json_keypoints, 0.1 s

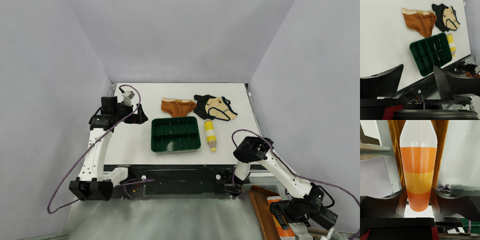R -174 -456 121, -33 -1 -94, -6 100 1, 57. L 269 223 261, 64 -46 -62, -31 -89 34, 91. Camera -169 10 943, 52 -1 -85, -1 -100 0
{"right": {"points": [-134.1, -454.5, 233.9, -171.6, -494.5, 120.4, -176.5, -417.4, 121.1]}, "left": {"points": [192.5, 278.0, 335.2, 252.0, 174.1, 279.3, 286.1, 272.6, 242.0]}}

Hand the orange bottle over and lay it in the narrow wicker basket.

{"right": {"points": [-133.7, -453.7, 199.3, -171.1, -483.8, 85.6, -174.8, -425.9, 86.3]}, "left": {"points": [192.5, 278.0, 335.0, 251.8, 173.9, 279.1, 286.1, 272.8, 241.7]}}
